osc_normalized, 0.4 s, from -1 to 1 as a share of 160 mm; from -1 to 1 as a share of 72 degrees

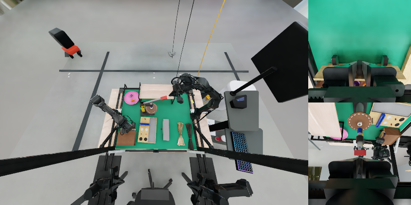R 65 -111 397, -7 74 -67, -100 -10 0, 0. L -147 306 55, -15 1 -99, 0 -100 -1, 10. Camera -281 18 1024, 41 0 -91, 1 -100 0

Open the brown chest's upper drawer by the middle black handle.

[0.000, 0.000, 0.000, 0.000, 0.000, 0.000, 1.00, 0.364, 0.000, 0.001, 0.000, 0.000, 0.000, 1.00]
